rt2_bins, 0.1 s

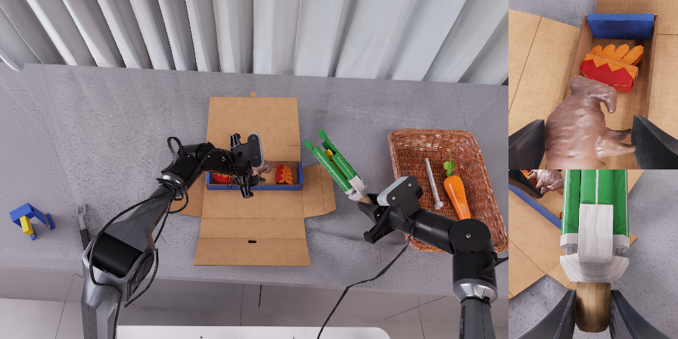R 313 -250 154, 59 53 -61, 67 -74 0, 22. L 446 -16 61, 31 -57 -76, -95 -22 -22, 59. Camera -3 -10 854, 49 0 -87, 1 -100 0

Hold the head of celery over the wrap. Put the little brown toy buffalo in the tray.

0 128 128 128 128 128 128 255 128 128 128 128 128 128 205
